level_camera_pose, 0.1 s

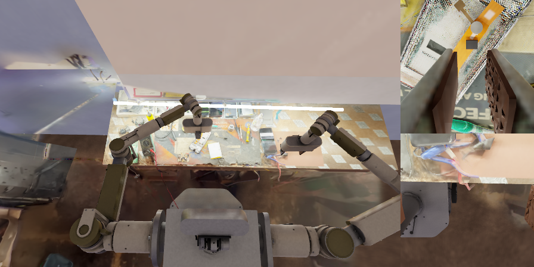R 434 1121 336, 2 100 1, 100 -2 1, 84. L -27 1259 482, 0 100 0, -100 0 -3, 17. Camera 1314, -1 93 36, 100 1 0
R608780334502600501600498501084 L493815371500600500400500497017

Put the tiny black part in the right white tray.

L493816371500600500400500497017
